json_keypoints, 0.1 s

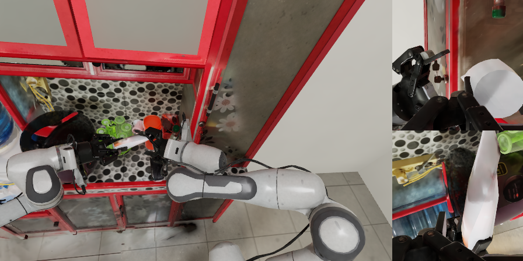R 509 7 344, 53 74 -42, -40 -23 -89, 87. L 508 83 336, 37 -91 -19, 92 38 -1, 43. Camera -2 -12 1095, 59 -21 -78, -13 -98 17
{"right": {"points": [445.7, -81.3, 395.3, 530.2, 19.3, 392.0, 487.4, -5.0, 296.7]}, "left": {"points": [463.0, 192.3, 358.6, 536.9, 95.3, 335.4, 478.7, 71.3, 336.0]}}

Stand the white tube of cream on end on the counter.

{"right": {"points": [462.4, -68.8, 390.9, 548.2, 30.8, 387.3, 505.4, 6.2, 291.7]}, "left": {"points": [463.0, 192.3, 358.6, 519.1, 88.0, 335.6, 496.6, 78.7, 335.8]}}
